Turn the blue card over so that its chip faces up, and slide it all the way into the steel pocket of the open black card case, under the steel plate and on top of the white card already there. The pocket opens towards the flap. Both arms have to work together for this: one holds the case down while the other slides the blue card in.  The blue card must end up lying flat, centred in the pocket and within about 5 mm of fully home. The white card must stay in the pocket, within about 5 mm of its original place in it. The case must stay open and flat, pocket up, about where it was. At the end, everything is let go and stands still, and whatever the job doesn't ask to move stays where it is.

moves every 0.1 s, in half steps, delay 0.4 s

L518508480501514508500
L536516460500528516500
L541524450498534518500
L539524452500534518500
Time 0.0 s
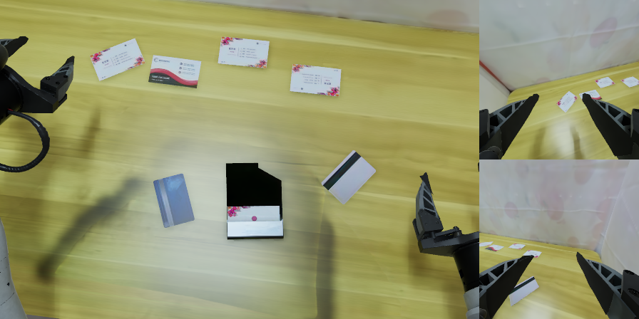C577 R576695293485526595599500516082e546676161 L430695336529557577593503463082e431690216

L537526452500532520500e473490469
L539526452498534520500
L537524454498534518500
L534522458500534518500
L534522458500534520500
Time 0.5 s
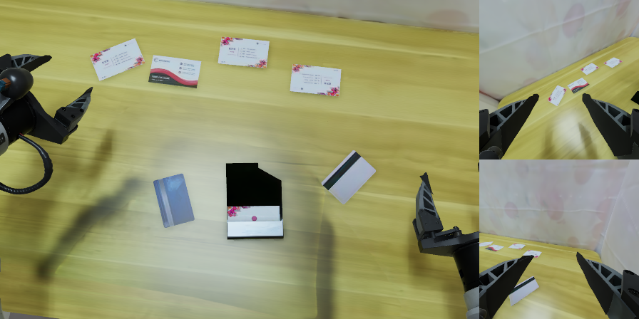C577 R576695293485526595599500516082e546676161 L439699326540562568577517439082e423688209

L532522459500532520500e440474488
L532522460498534518495e435470495
L528526461498534520495
L528522463500534520500
L528522463500534520500
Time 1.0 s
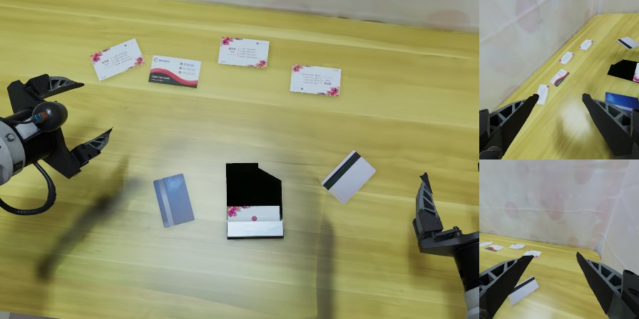C577 R576695293485526595599500516082e546676161 L448704316547568556554527421082e416685205

L527522467500534520500e444466520
L527520469500534518500e441462528
L521520472500536520500
L521518474500534520500
L520518478502534520500
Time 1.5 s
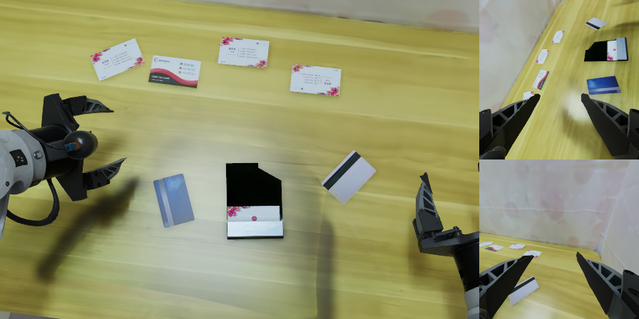C577 R576695293485526595599500516082e546676161 L457710306549578539520534408078e403679207

L520518478502534518500e463466546
L516518480500534518500e461462552
L510518481500534522500
L512518485502534520500
L517516486502534518500
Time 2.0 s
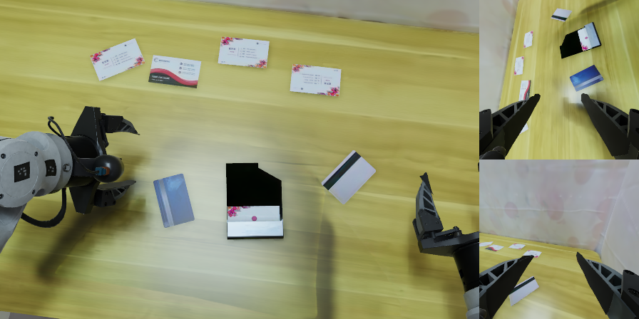C577 R576695293485526595599500516082e546676161 L462715299546585526487535407078e394673215

L513516487502532518495e488474558
L515516488502532518495e488470560
L505518493502534520500
L509516493502534520500
L512514495502532518500
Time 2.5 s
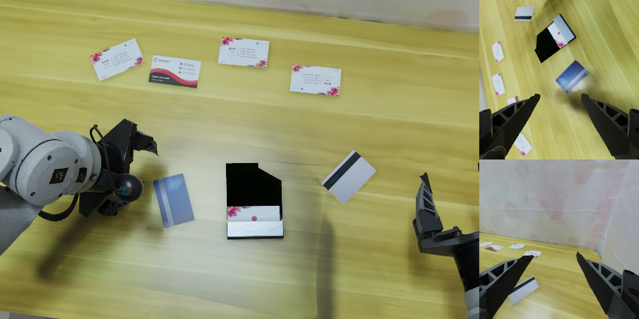C577 R576695293485526595599500516082e546676161 L467721293536593512451529418076e390668227

L514514495502534516500e510484555
L510516495500534518500e508476557
L500514502502532520500
L504506504503518510500
L506506499501516508500
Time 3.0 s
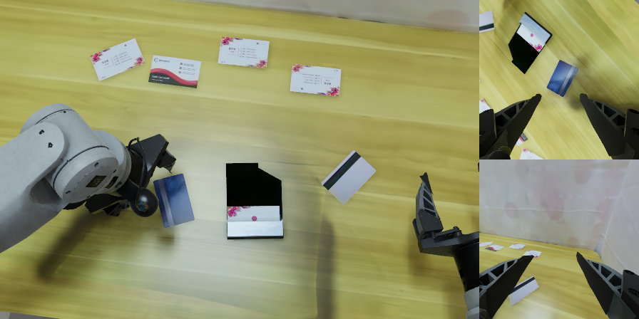C577 R576695293485526595599500516082e546676161 L469726289522598503424519437074e392666239

L502512500501522512500e506478540
L506512499501522510500e507472546
L497506506501520512500
L498508504501520512500
L502510502501522512500
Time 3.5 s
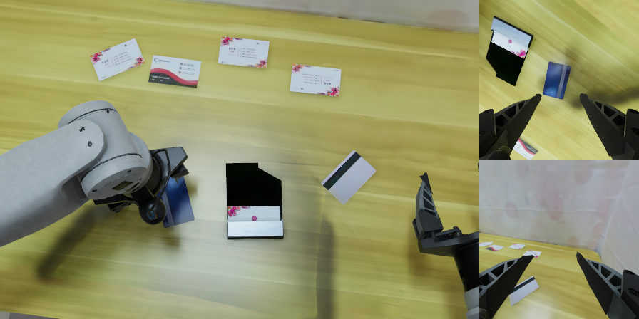C577 R576695293485526595599500516082e546676161 L470730288510599500411509456074e395664248

L502508502501514508500e507476533
L502502504e499474526
L495496509
L498498504
hold
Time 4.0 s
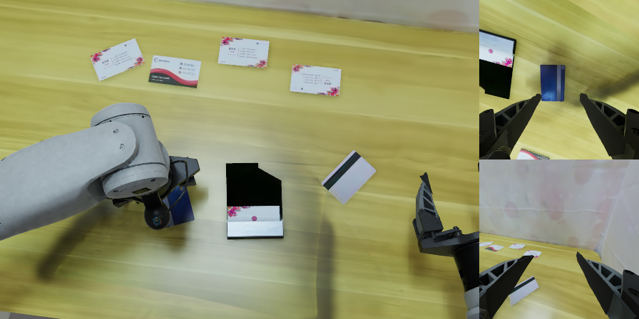C577 R576695293485526595599500516082e546676161 L470732288501600499404501472074e398661255

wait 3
L502504502
L504508502
L506510503
L506510501e502476524
L506510501e501470528
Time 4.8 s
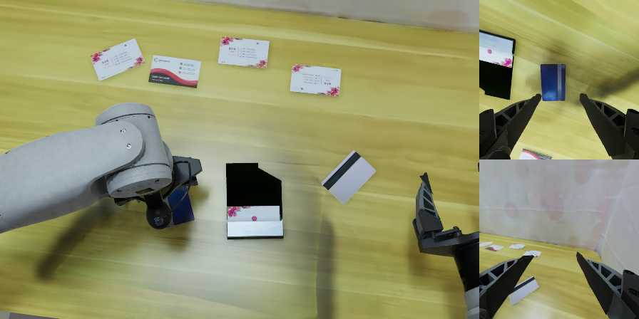C577 R576695293485526595599500516082e546676161 L469732289500600500404500472074e398658258

L499506512
L503508508
L506510503
L506510501e504480518
L504512500e504476522
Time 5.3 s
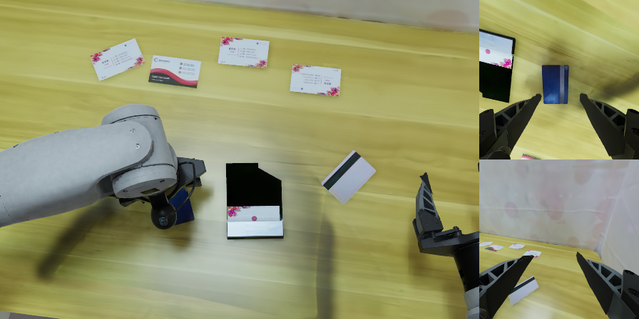C577 R576695293485526595599500516082e546676161 L470735290500600500404500471074e399655261

L499508508
L501508506
L504510502
L504512500e505488514
L504512498e505486514
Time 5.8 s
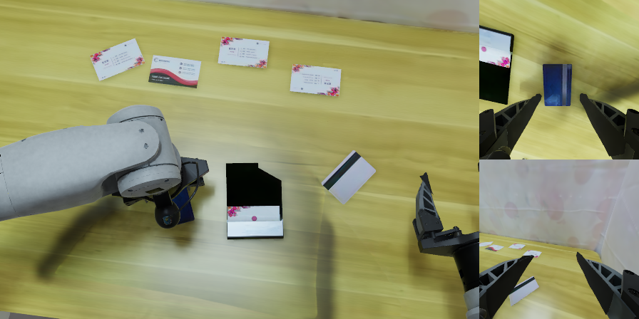C577 R576695293485526595599500516082e546676161 L471737290500600500404500471074e400652264

L500506504
L502506502
L502508500
L502508500
L502508498e503488512
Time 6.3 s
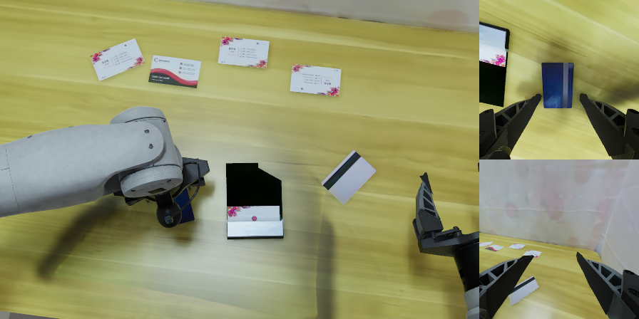C577 R576695293485526595599500516082e546676161 L472740291500600500404500472074e401651266

L502510496e503486512
L500500500
hold
hold
hold
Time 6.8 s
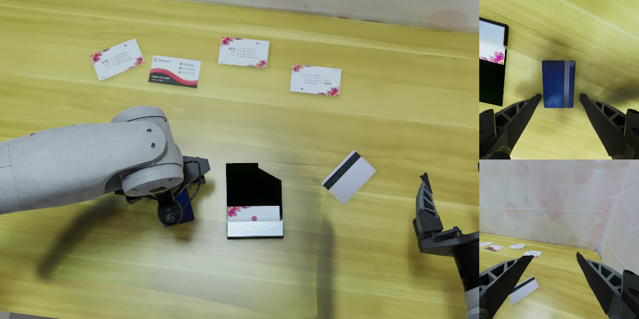C577 R576695293485526595599500516082e546676161 L472741291500600501404500471074e401650267

L500502500500500500486
L500502500500500500486
L500502500500500500481
L500502498500500500487
L502502498500500500493
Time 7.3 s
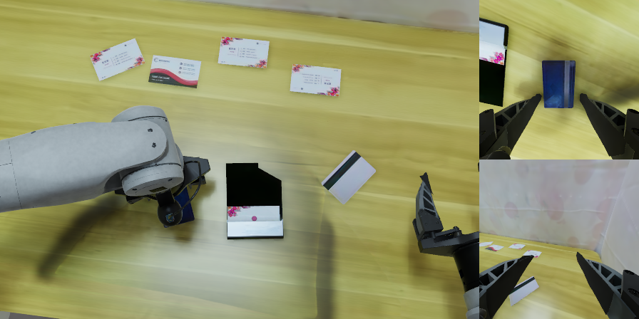C577 R576695293485526595599500516082e546676161 L472741291500600500404500472068e401649267

hold
hold
hold
L502502498500500500506
hold
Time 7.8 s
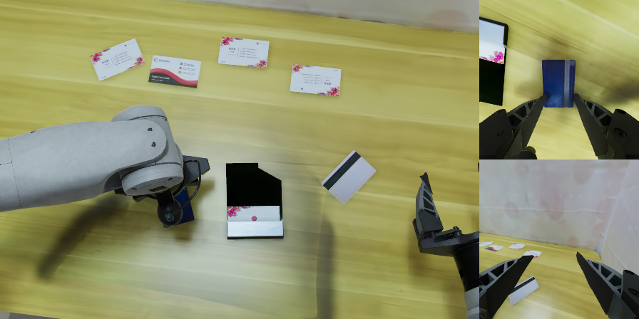C577 R576695293485526595599500516082e546676161 L472741291500600501404500471053e401649267

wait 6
R476502504502490502500 L502494498
R452502507505482506500 L502484498
R445502510505478506500 L500466498
R447502510505478506500 L500454502
R449502509507478505500 L504456504493494489500
R448504507507478505500 L506462503481486476500e469468489
R448504507505478506500 L501466508479482474500e466470483
R449502509505478506500 L495468513481482476500
R451500509505478508500 L503468510481482474500
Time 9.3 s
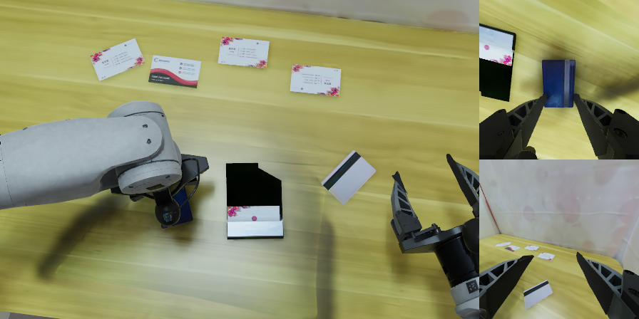C577 R562695295466520592594503534082e550677163 L472733290503600497405502470053e398646267

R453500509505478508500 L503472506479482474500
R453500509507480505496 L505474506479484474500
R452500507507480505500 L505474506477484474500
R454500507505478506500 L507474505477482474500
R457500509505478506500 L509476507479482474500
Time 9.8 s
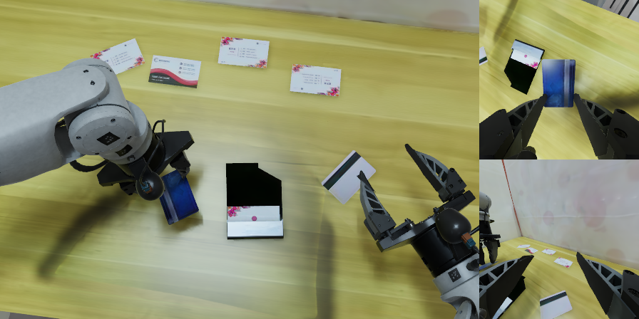C577 R549695297447514584585507552082e555679168 L474725291530593480413518454053e392641263

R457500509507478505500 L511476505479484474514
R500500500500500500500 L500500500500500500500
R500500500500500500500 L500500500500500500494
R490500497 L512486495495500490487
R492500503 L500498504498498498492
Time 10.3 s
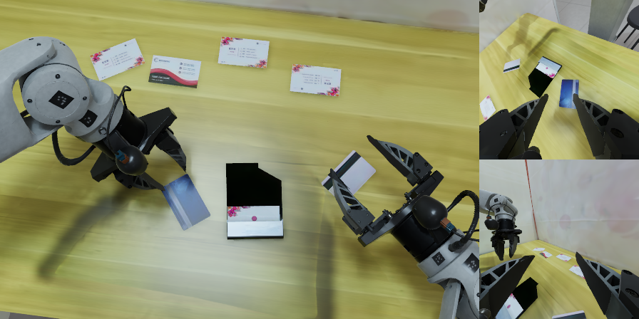C577 R537695298431507572573507568079e558681174 L477717292556577468427527437054e389641259

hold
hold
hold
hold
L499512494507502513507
